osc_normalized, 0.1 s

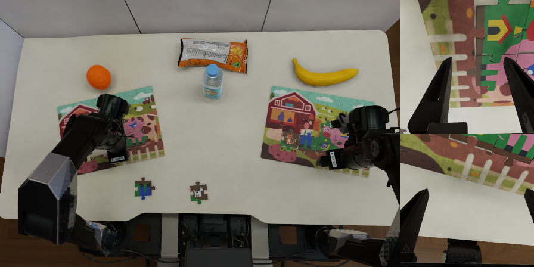R 222 -331 68, 0 1 -100, 11 -99 -1, 97. L 266 264 31, 0 0 -100, 98 20 0, 53. Camera 147 -2 849, 19 5 -98, 1 -100 -5

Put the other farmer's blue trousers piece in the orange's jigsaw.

[0.000, 0.000, 0.000, 0.000, 0.000, 0.000, -1.00, -0.068, -0.037, 0.007, 0.006, 0.000, -0.020, -0.09]
